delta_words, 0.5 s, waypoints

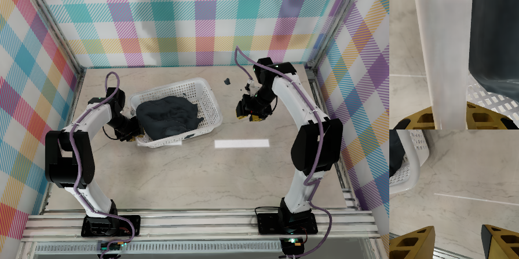R 171 795 517, -33 94 -2, 94 33 1, 39. L -235 883 493, 36 93 8, 89 -36 28, 11. Camera 965, -2 86 51, 100 2 0

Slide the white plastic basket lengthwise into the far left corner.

R right 0 open 1 L left 74 up 3 away 33 ccw 33 tipleft 1 close 11
